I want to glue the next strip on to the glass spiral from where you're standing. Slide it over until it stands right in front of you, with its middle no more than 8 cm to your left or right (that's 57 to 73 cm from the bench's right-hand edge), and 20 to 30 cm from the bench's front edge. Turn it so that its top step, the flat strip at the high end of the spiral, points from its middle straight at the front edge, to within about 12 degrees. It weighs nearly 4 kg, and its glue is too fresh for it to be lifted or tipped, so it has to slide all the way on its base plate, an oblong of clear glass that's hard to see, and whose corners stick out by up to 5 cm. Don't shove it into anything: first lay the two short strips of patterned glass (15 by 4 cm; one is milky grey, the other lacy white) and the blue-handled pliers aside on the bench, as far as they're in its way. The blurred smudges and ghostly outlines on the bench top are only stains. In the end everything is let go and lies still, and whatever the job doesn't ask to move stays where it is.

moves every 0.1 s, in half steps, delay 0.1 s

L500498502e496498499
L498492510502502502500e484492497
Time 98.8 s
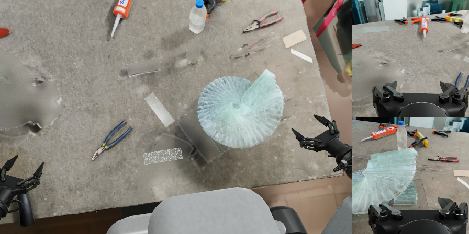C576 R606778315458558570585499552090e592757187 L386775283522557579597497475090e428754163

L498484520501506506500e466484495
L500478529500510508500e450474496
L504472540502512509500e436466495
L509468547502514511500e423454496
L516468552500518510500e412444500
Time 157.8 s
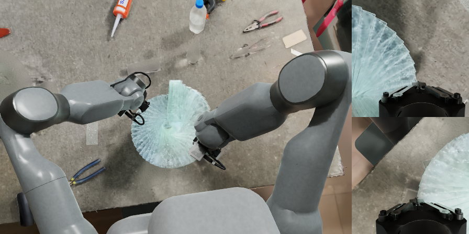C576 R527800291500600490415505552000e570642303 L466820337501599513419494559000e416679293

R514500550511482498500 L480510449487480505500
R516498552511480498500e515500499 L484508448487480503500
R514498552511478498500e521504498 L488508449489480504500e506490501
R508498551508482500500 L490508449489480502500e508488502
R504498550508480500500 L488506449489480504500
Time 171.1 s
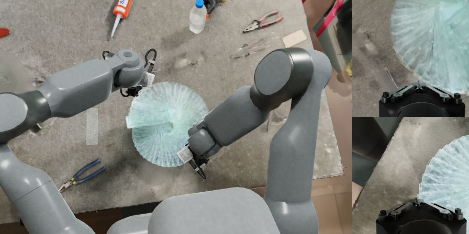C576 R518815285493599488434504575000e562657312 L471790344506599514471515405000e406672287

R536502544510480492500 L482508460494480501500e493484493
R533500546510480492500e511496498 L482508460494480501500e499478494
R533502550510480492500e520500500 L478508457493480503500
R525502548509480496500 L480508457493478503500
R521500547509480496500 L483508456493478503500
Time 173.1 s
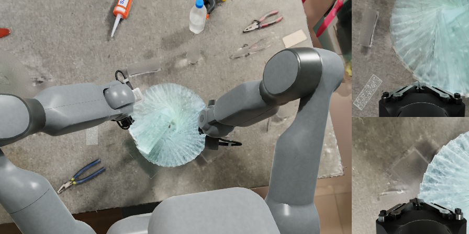C576 R534815313506600507400506502000e566653310 L459790317495599509550510414000e416646282

R487496554507480504500 L507504444494478499500e531472498
R484496550507478504500 L509504447494478499500e547464501
R483494552507478504500 L509502449494480499500
R477494552507476506500e515504499 L510502449495478497500
R477494554509476506500e520508500 L512502449496478497500e517486497
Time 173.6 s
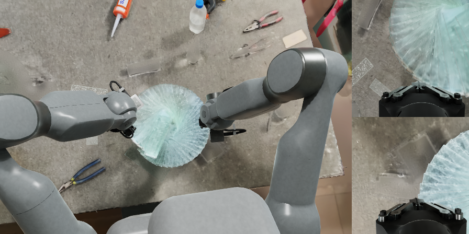C576 R533815322504599511402506479000e568654310 L459790308494600507569509428000e421641281

R475494550507480506500 L514502450496478497500e518486500
R472494545505478505500 L516502452496478499500
R468494545505476505500 L518502453496478497500
R469494543505476505500e510508502 L522500453496480497500
R467494542505476505500e516512503 L524500454496478497500
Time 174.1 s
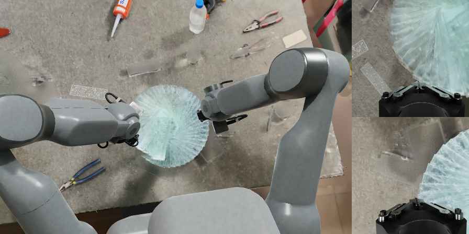C576 R531815330501599513409506459000e569655310 L461790300492600505583510445000e422641281

R465496540505478505500 L523500456498478498500e477516501
R462496537505478505500 L525500458498478498500e465526501
R462496535503476505500 L529502457497478495500
R463496529503478505500e507512504 L530502461497482495500
R464496525503482505500e513514505 L527500467499484496500e473530505
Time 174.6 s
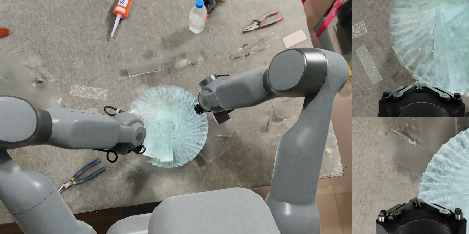C576 R527815336498599514419506442000e570656310 L464790293491599505592510462000e417644281

R480500516501492506500 L513500476498492498500e455534499
R496502511501498506500 L504500480497498495500
R510484512 L491484482
R521466517 L482468478
R525442519 L477446481e461466449
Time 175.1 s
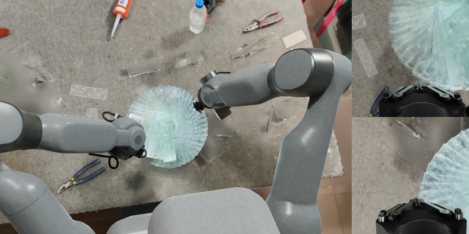C576 R527811339495599514420504440000e574655309 L463785289493600503593508464000e411644277

R523432515e541452468 L479432483e463456439
R512454511e529470477 L490456490
R503482507 L496484497
hold
hold
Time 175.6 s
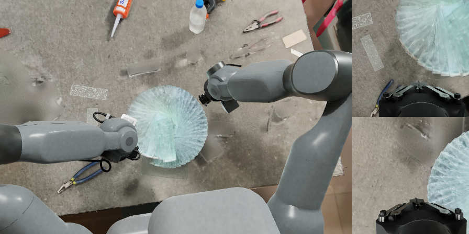C576 R530804341495599514420504440000e580648304 L461778288493600503593508464000e405638268

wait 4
R511476508500500500540 L489476492500500500540
R521452517500500500540 L479452483500500500540
R531434527502500500540 L474438478500500500540
R535430528502500500540 L472436476500500500540e493440417
R532438525500502500540 L475442481500500500540e506436422
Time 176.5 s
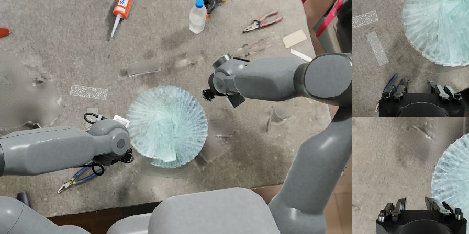C576 R535792344494599514420504439060e584643300 L455766283493600503593507464061e402632257

R528444522502502500537 L475448483502500502537
R517468516502502500521 L486472489502500500521
R509488506500502500509e495488493 L496490497500500500509e505486485
R504500499e490494500 Le513490498
R505500503
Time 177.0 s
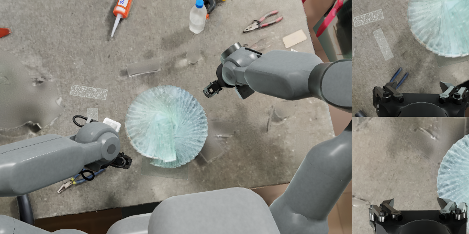C576 R538786346494599514420504440088e586638296 L453761281492600503593508464089e402625248

hold
hold
hold
hold
hold
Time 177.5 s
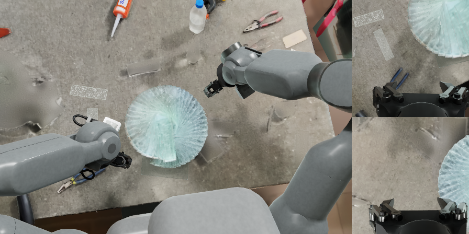C576 R538786347494599514420504440088e586638296 L453761281492600503593508464089e403624248

hold
hold
hold
hold
hold
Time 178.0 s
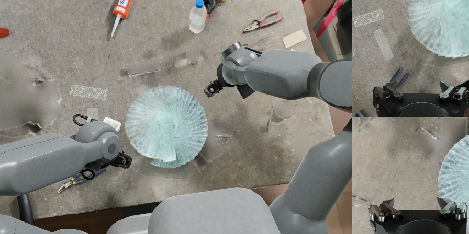C576 R538786347494599514420504440088e586638296 L453761281492600503593508464089e403624248

hold
hold
hold
hold
hold
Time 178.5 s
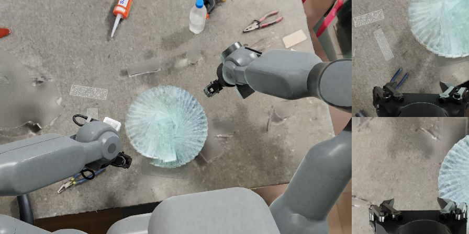C576 R538786347494599514420504440088e586638296 L453761281492600503593508464089e403624248

done
